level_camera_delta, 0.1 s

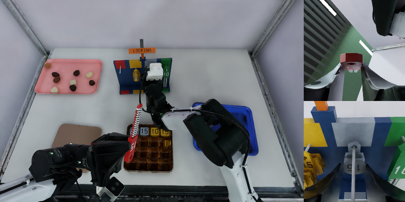R -4 614 481, -6 0 100, 100 1 6, 31. L -48 381 104, 92 -35 -16, 37 69 62, 26. Camera 737, 0 87 49, 100 0 0

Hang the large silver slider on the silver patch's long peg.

R500502500500500499489 L500500500500500500474
